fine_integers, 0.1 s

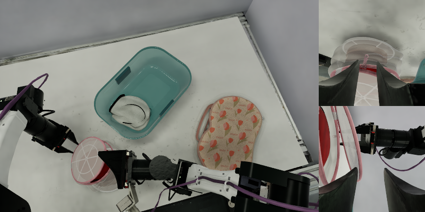R 239 136 167, 26 96 -7, 3 6 100, 40. L 308 256 85, -22 -12 -97, 73 -68 -9, 30. Camera 141 -3 792, 32 -8 -94, -25 -97 0
23857,13641,16710,2958,21564,20218,4038,30802,25634,8548,28345,12532,-3980,2957

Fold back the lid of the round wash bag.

24422,15794,18394,2793,21390,20424,4000,31011,25730,8435,28357,12549,-3842,2998
